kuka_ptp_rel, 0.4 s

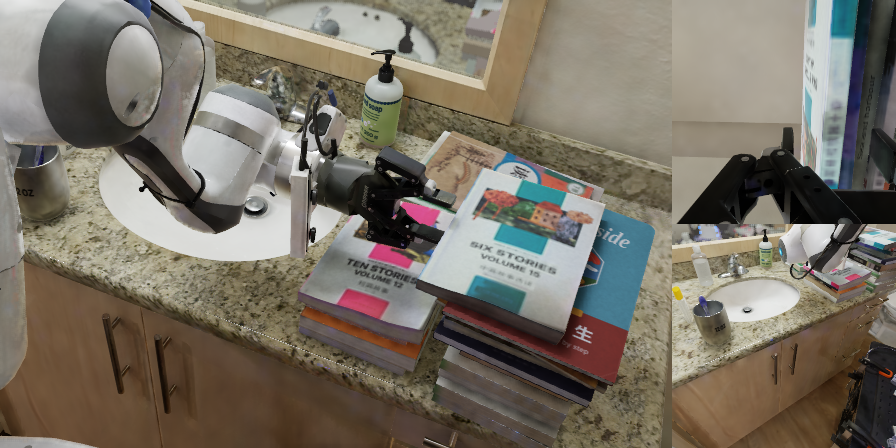R joints -6 28 -19 -115 -78 91 50, 458 381 202, 84 -53 2, 2 -1 -100, 59. Camera 210 -266 813, 13 72 -68, 99 -10 8

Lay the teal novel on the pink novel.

PTP_REL {A1 -0.66, A2 -0.25, A3 -0.65, A4 -0.43, A5 -0.91, A6 0.98, A7 0.11}
GRIP(59.7)
